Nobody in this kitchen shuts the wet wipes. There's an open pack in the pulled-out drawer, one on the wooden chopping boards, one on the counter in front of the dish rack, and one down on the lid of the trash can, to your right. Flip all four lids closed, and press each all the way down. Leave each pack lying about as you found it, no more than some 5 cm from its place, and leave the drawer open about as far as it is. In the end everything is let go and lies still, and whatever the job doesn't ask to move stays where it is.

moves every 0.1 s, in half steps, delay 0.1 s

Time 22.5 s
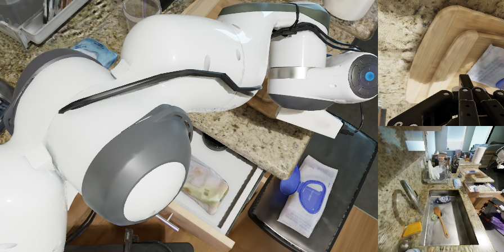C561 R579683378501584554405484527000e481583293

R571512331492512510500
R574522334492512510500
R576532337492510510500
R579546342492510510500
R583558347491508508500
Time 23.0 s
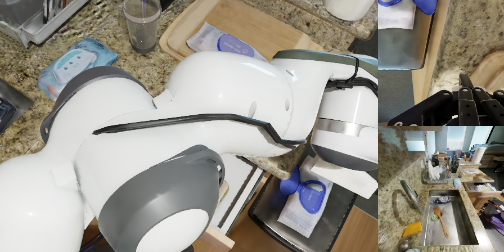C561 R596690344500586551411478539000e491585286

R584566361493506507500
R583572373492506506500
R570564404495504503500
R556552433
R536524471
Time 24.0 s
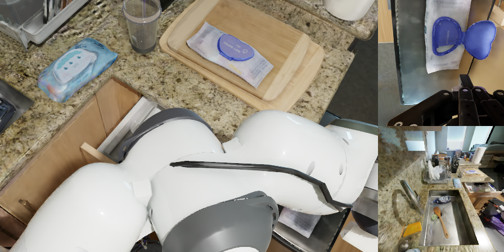C561 R612708317499589546414476545000e506597283

R499480503
R498482501
R498486497
R497490495
R495494496
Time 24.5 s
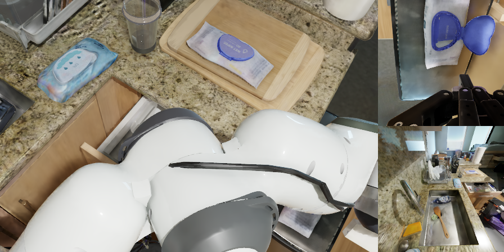C561 R613706318499588547414476544000e506596282

R495498496
R494502499
R494502499
R494502499
R494502499
hold
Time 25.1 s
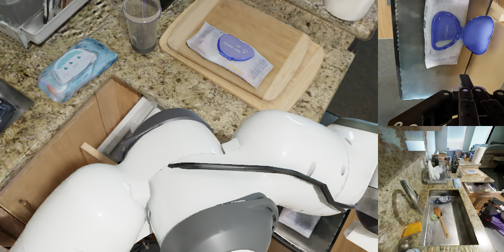C561 R612705318499588547414476544000e506596282

hold
hold
hold
hold
hold
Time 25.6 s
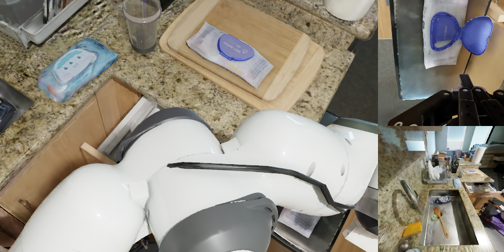C561 R612705318499588547414475544000e505595282

hold
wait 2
Re493514529
Re485528553
Re481546576
R502510503e482562584
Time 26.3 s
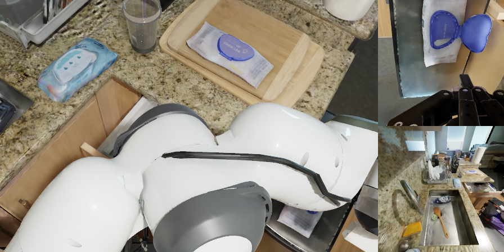C561 R612703317500587549414475545000e503598287

R505516504494496502500e483574586
R507516503496496501500e486584582
R511510502e490574564
R513502501
R510496500
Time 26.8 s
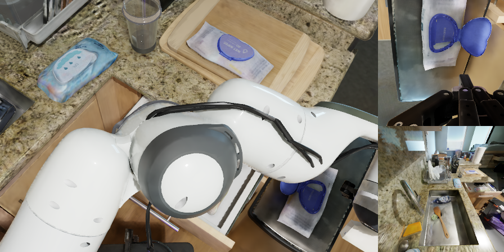C561 R611707318499589546414476544000e500607299

R506486501
R501480502
R497480502
R495486503
R493494504
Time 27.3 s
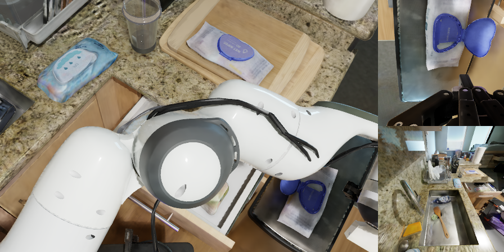C561 R613706317499589546413476544000e501611301

R492496506
R493498504
R492498503
R494498502
R494498502
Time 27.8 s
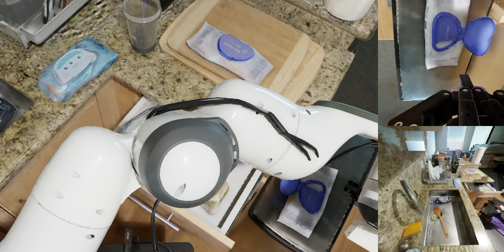C561 R613706318499589546413476544000e500610301

R496498501
hold
hold
hold
hold
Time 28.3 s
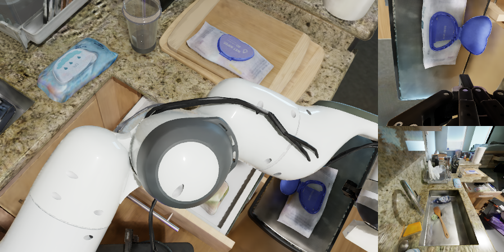C561 R612705318498588548414475544000e500610301

R503502498
R503502498
R505502497
R505502497
R483534500
R462564504
R436598505
R417616506
R415616502510500483500
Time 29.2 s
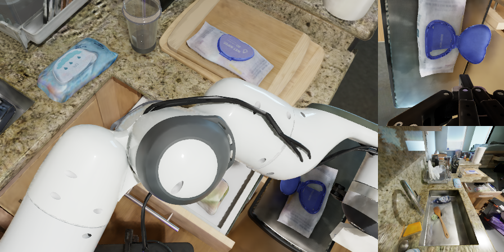C561 R604716319498588548413474543000e498610303

R417610498521496471500
R428596493532494459500
R434582492540492451500
R445568494543492446500
R453558498547492444500
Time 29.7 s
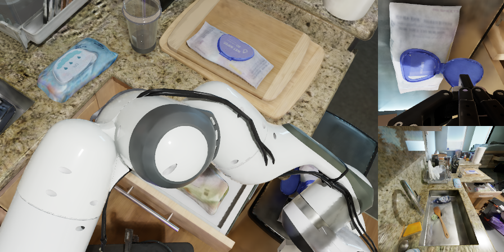C561 R589738321513576563407487534000e494612307

R466550506543492449500
R476542511541492453500
R496536515532494461500
R507538517526494468500
R519536521517496479500e507576522
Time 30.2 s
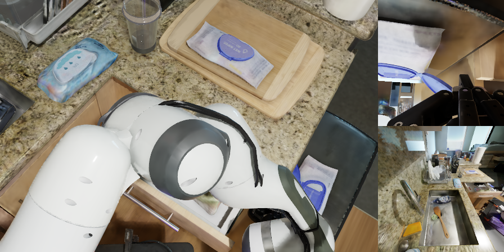C561 R579748325526556579404504528000e497616307

R527534525510498486500e496578529
R537528530506498491500
R542522537503498493500
R548504535e481556530
R553492529e481548525
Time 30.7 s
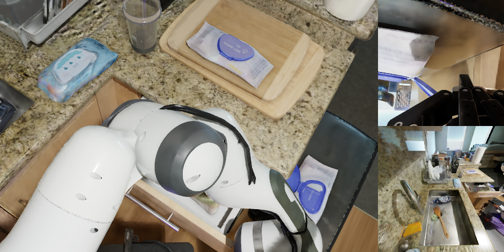C561 R580752331528551582404508528000e497623309

R558478514
R558466504
R568460490
R575456478
R587464472
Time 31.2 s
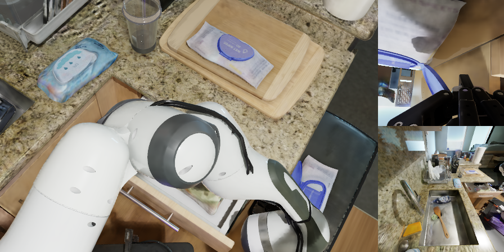C561 R588746335530549582405509529000e495624311

R596472471e528540488
R601494470e540556480
R600514469
R586534473498494504500
R573544479499494506500
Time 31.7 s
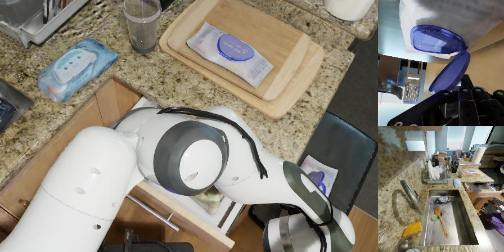C561 R603741330532549581405511531000e499627308

R557546488497494507500
R545544496497494507500
R535542498499494506500
R529542497499494506500
R524540496498496504500
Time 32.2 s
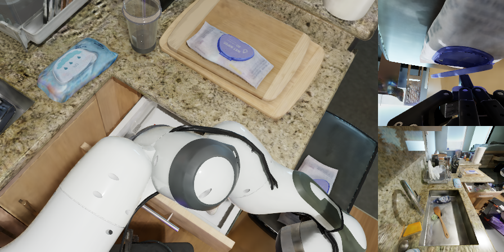C561 R609747329531549581405510530000e504634305

R520540494
R515534494
R515528494
R514524495
R517518496
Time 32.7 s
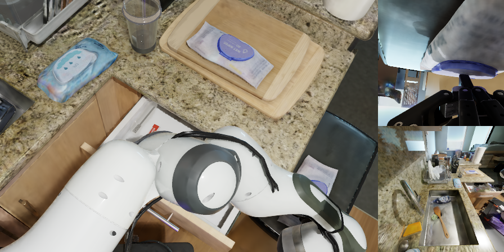C561 R610749329530550581405510528000e505637304

R514518495
R514518495
R513518494
R508518494
R503518493
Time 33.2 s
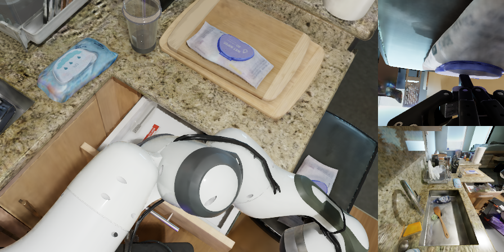C561 R612749329530549582405509529000e506638304

R498518494
R496518493
R494518492
R494516492
R494516492
R494516492
R494516492
R494516492
R494494492
R494472492
R493438486497498502540
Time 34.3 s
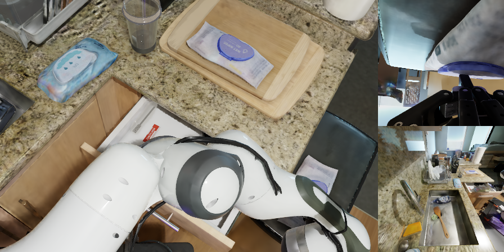C561 R613749329530549582405509529000e506638303

R489406483497498502540
R481378479498496501540
R472360476501498502540
R465368473504498502540
R462384473505500504540
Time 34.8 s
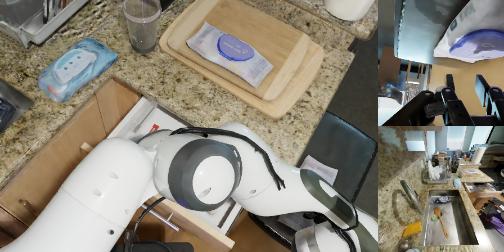C561 R615738325530552580405511528037e505633304

R462418483507498503537
R461444493507498503527
R462462501505498504517
R465470505505496504508
R468470507504496502500
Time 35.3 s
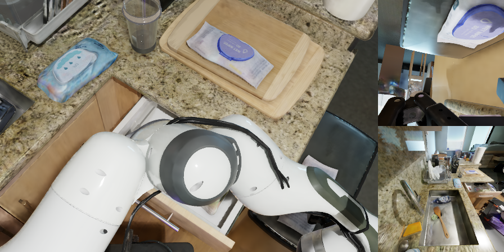C561 R614729321530552580405510529079e503626305

R471468507504496502500
R476470504
R483476500
R491486497
R497496495
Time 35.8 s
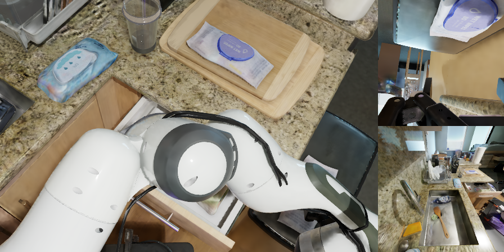C561 R611725322528551581404508528080e501623305

R501504497
R503508498
R503508501
R504506502
R504506502
R504506502
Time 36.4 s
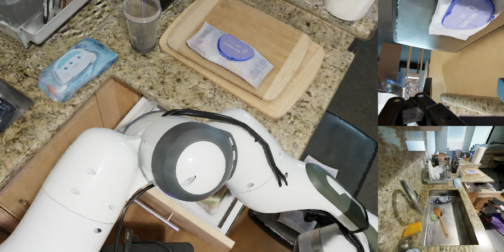C561 R610725322528550582404508528080e501621305

R504506502
R504506502
R504506502
R504506502
R504506499
R504504499
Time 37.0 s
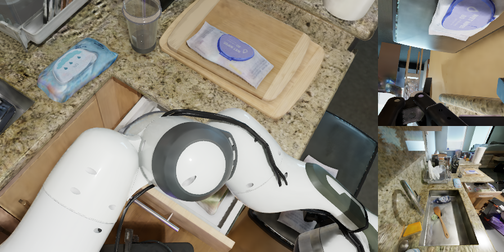C561 R610725322528551582404509527080e501622305

R504502499
R504498499
R503498498
R503496498
R503498498
R503498498
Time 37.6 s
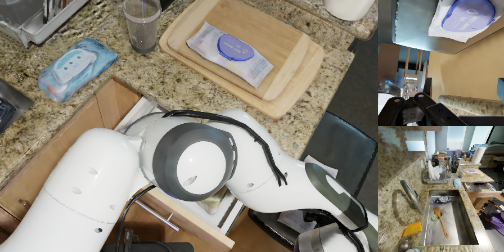C561 R610726322528551581404509527080e501622305

hold
hold
hold
hold
hold
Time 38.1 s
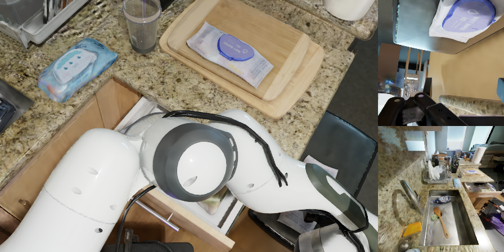C561 R610726322528551581404509527080e501622305

done
